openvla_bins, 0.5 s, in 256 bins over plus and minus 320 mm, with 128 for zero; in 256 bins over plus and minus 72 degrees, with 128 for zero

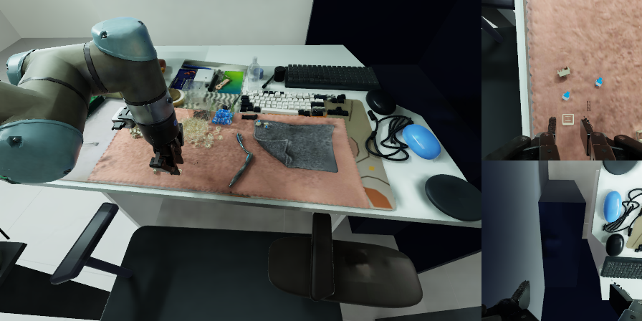R 683 -269 264, 5 16 99, -100 -3 6, 88. L -163 12 559, 3 62 79, 16 -78 61, 30. Camera 482, -3 -62 -78

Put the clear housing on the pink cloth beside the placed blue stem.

128 128 128 128 128 128 255 128 119 116 128 128 128 87
